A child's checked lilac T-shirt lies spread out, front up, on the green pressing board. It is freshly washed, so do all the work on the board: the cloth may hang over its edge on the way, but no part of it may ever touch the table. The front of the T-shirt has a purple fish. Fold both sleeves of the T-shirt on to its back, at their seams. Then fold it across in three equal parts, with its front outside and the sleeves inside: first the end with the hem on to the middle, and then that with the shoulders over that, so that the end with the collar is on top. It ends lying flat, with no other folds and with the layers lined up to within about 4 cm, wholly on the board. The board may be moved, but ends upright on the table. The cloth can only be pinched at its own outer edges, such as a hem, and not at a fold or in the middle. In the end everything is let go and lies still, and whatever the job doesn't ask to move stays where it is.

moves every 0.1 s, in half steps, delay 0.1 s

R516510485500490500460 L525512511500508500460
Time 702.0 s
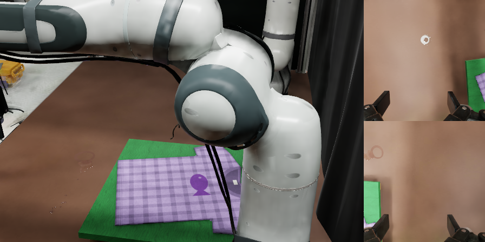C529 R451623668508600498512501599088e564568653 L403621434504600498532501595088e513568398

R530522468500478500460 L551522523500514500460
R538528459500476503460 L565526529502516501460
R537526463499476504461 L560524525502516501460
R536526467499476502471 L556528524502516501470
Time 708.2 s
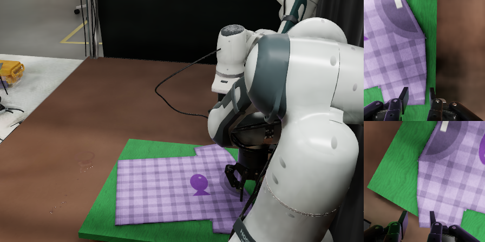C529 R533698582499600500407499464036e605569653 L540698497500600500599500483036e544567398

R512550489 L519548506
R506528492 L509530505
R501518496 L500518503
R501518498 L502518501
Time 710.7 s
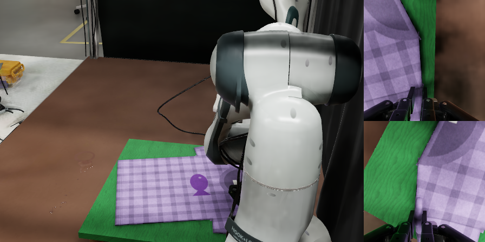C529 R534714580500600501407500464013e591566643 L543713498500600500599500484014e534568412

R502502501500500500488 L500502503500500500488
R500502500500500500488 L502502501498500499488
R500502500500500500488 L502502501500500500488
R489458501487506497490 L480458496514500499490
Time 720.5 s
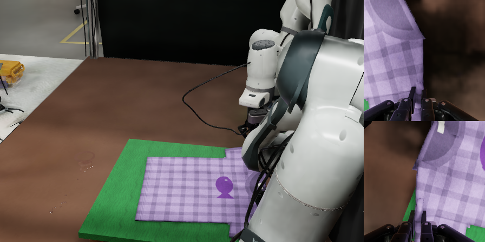C529 R554705571500600490402498481012e617574653 L552712491483598510594519471012e556570397

R453424515481516497490 L422368496528490474490e496512331
R453422512483520496490 L424366493526486470490e490520342
R457418511490522497490 L434372494519484472490e497526368
R461414509493522496490 L448390490510486479490
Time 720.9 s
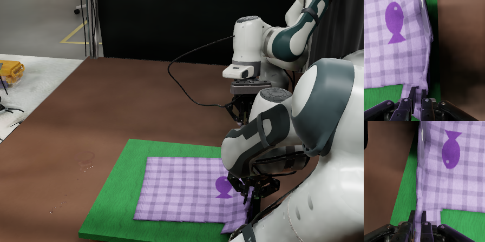C529 R544689574499597476400498496012e628581664 L537691491496597524598509482012e557572374

R469408505497518497490 L463404494502490488490
R475404505500514497490e533526489 L463402497499494492490
R487400502501510498490e528522489 L471394494
R494394500501506498490 L481392492498504499490
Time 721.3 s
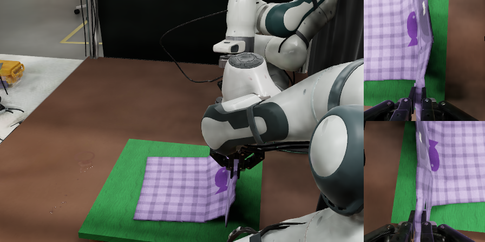C529 R538669574497596473400499509012e635587664 L528669490503596527599500489012e559577360

R510396498501504498490 L498394490
R518396494501504498490 L503396490500504500490
R529398493501504498490 L516398487500504500490
R538400493501504498490 L526400485498504499490
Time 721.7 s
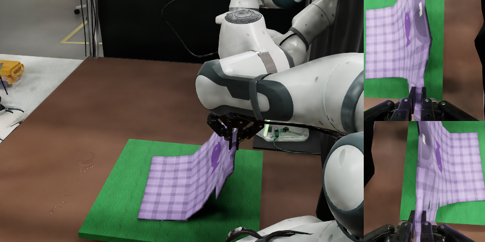C529 R540647573496596473401499512012e638590663 L527647488504596527599500486012e562580355

R547404491501504498490 L534404484498504499490
R550408490503504500490 L541406485500504500490
R557412491 L551410483
R560414491500502500490 L560414482
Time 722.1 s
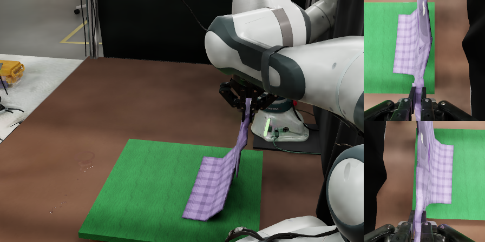C529 R550627570495596474401499515012e640592665 L535627485505596526599500483012e562582353

R565418492 L565418485
R568420495 L570420489
R572422493 L574422487
R573424491 L578424488
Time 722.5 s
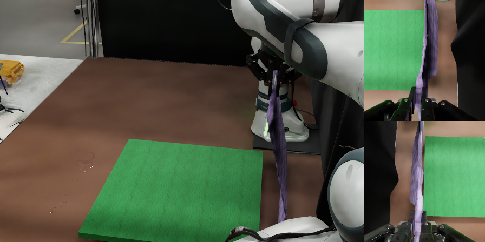C529 R564610567495596473401499515012e641593666 L548610482504596527599500483012e562583352

R555484491 L560484491
R536542494 L542540494
R510552498 L520552498
R475522505 L482522503
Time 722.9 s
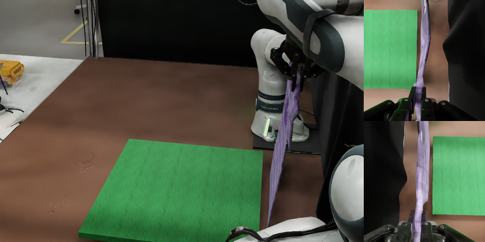C529 R575610566495597474401499516012e642595667 L559610481504597525599500483012e563583351

R446504511 L451504505
R431514513 L440516509
R445512509 L454512511
R464502509 L466502506
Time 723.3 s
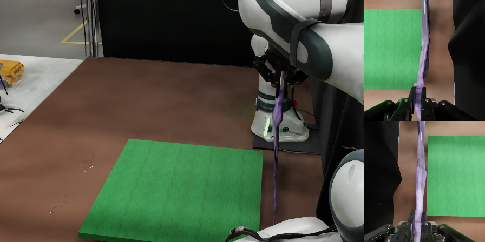C529 R565613567496596474401500516012e642594666 L549613482505597526599500484012e562583351

R468498510 L471496504
R469500508 L478500505
R474500506 L482500506
R482498506 L486498504
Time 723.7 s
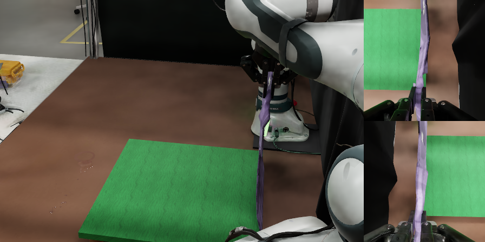C529 R559613568495596474401500516012e640592665 L543613483504596526599500484012e562582353

R483498504 L487498502
R482500506 L487500502
R480500504 L487500502
R482500506 L487498502
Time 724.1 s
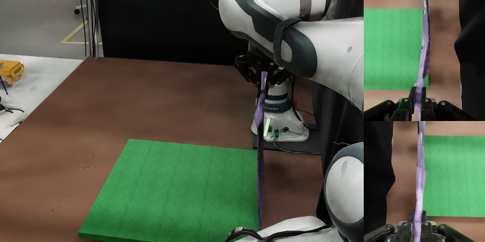C529 R556613569495596474401499516012e639591664 L540613484504596526599500484012e561581353

R489498504 L493498502
R495498503e492492506
R497498503 L504498501
L504498501
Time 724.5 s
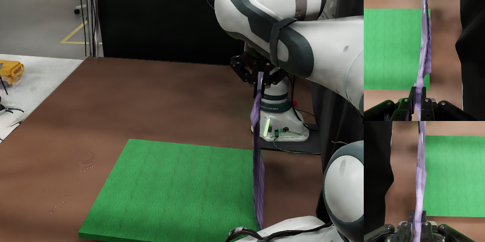C529 R554613569495596474401499515012e639590664 L538614484505596526599500484012e561581354

R497498503 L503498500
R496500502
R471510507501500498490 L475508505501502498490
R443518512501500496490 L448518508500502497490
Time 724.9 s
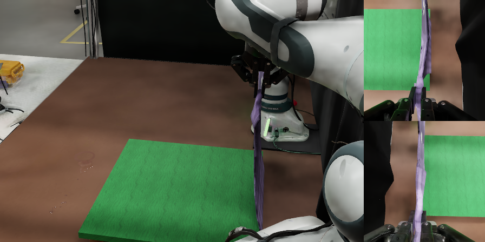C529 R554614569495596474401499516012e637589665 L538614484505596526599500483011e561581354

R427526514 L433528511498502496490
R451516508 L457518511
R462518507498498499490 L461520509500502497490
R455528509498498496490 L452528507500502497490
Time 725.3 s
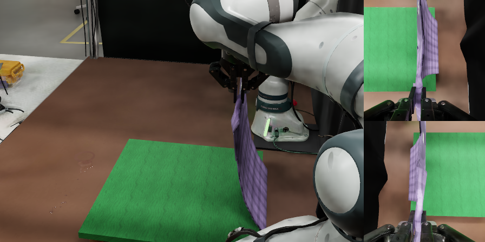C529 R542618571498597474401502515012e632584662 L527618486507596526598497482011e558578357

R436540514498498493490 L436540511498502493490
R455526506 L460526510
R465522504498498496490 L464524509498502496490
R461530509500498494490 L458532506500502494490
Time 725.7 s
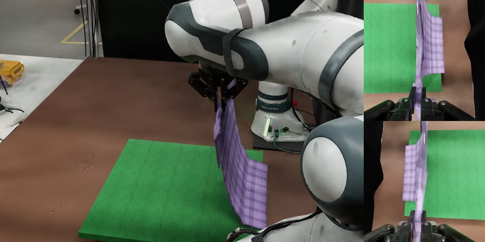C529 R532624573502596473401506514012e627579659 L517624488511596524598493481011e555575361

R443548512499498492490 L440548509499502492490
R458532506500498494490 L463534510
R466524506498500496490 L469526508500500494490
R461528509498500493490 L461530506499500492490
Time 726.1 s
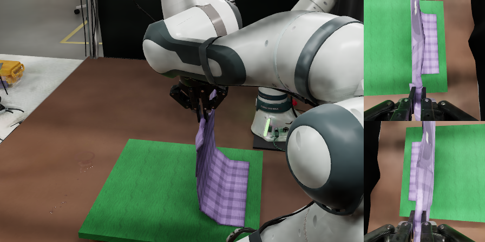C529 R523632575507596472402511513012e619575656 L508632489516596524597489480011e551572366

R443546512498498490490 L441548510499502489490
R456534505498498493490 L461534512500502494490
R462522504500498494490 L468524510500502494490
R459522508499498492490 L458524506499502492490
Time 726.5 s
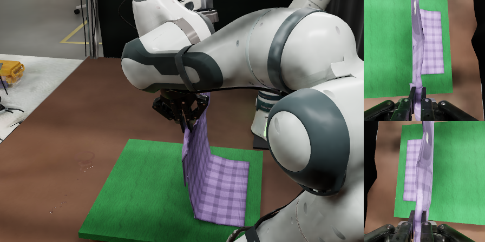C529 R514640576512595471402517513012e609571653 L499640491521595523596483479011e546569373

R440540512498498487490 L438542511498502487490
R454528508498498493490 L458530512499502492490
R462518507500498494490 L467518511498500493490
R459520508499500492490 L457522508498500490490
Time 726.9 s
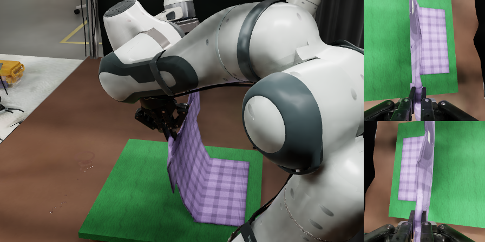C529 R504646578519594470403523511012e597567650 L489646493527594522595477479011e539567381

R438536511498500487490 L436538511498502487490
R452526507498498490490 L456528512499502492490
R461516506498498493490 L465518510499500492490
R458520509499498492490 L458520506499500489490
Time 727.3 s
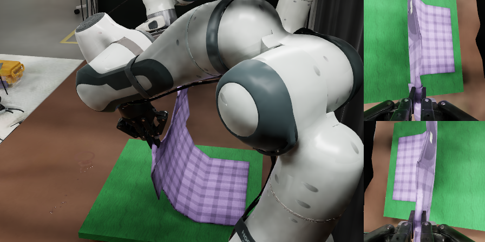C529 R494652580525592469405530511012e584566647 L479652495534592520593470479011e531566391

R439538513499500486490 L437540509497500485490
R454528508499500489490 L458530512498502490490
R464518506498498490490 L468520512499502492490
R462520507498500490490 L459522508499500489490
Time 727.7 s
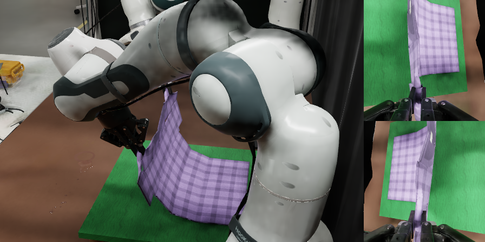C529 R484659581532589468408537511012e569567645 L470659496541589519591463479011e522567400

R443540512496500486490 L440544509497498485490
R457532508498500490490 L458534512498500490490
R468524504498500490490 L471524512499500492490
R468526504499500489490 L466528506498498487490
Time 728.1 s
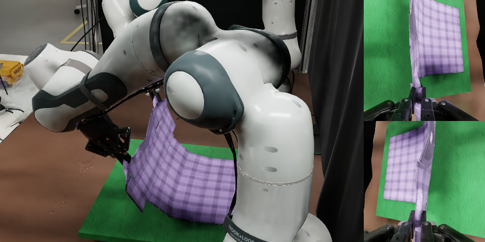C529 R475666583539586467411544510012e555571643 L461666498548586518587456480011e513571410

R450550510499502483490 L449552507496498483490
R459538508498500487490 L464540511499500489490
R471528504498500490490 L477530512499500489490
R476532503499502489490 L475536505498498487490
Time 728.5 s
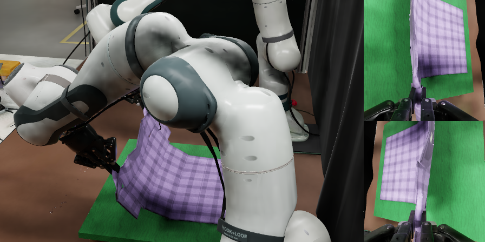C529 R467675584546582466416552511012e541577642 L453675499555582517583448482011e503577419

R465558504499502483490 L461564506496498483490
R471546504498502487490 L472548511498500487490
R479534500498502487490 L485534508496498489490
R487536502499502486490 L488538505496496486490
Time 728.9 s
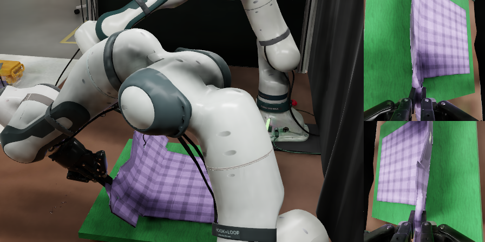C529 R462686585553577464421560512012e530586641 L447685500562577516578439485011e493585426

R482562503499502483490 L482566506496496483490
R480550502498502487490 L484554507498498487490
R487526500499502492490 L491530508497500492490
R493514499501502493490 L495518503497500492490
